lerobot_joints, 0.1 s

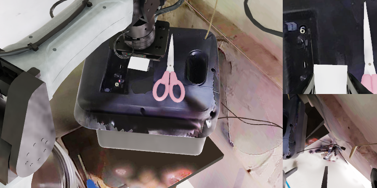R joints -13 76 99 -84 -7 -10, 270 -272 392, 50 0 -87, -1 -100 -1, 98. L joints -33 112 106 -64 -9 -21, 392 3 250, 37 -6 -93, -19 -98 -1, 39. Camera -117 17 822, 58 -2 -82, -2 -100 1
{"right_j1.pos": -12.9, "right_j2.pos": 76.0, "right_j3.pos": 99.4, "right_j4.pos": -84.5, "right_j5.pos": -6.7, "right_j6.pos": -10.4, "right_grip.pos": 100, "left_j1.pos": -33.1, "left_j2.pos": 111.8, "left_j3.pos": 106.3, "left_j4.pos": -63.8, "left_j5.pos": -8.8, "left_j6.pos": -20.8, "left_grip.pos": 39}

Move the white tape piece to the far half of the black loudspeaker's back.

{"right_j1.pos": -12.9, "right_j2.pos": 76.0, "right_j3.pos": 99.4, "right_j4.pos": -84.5, "right_j5.pos": -6.7, "right_j6.pos": -10.4, "right_grip.pos": 100, "left_j1.pos": -31.3, "left_j2.pos": 118.9, "left_j3.pos": 115.7, "left_j4.pos": -66.8, "left_j5.pos": -7.2, "left_j6.pos": -18.5, "left_grip.pos": 38}
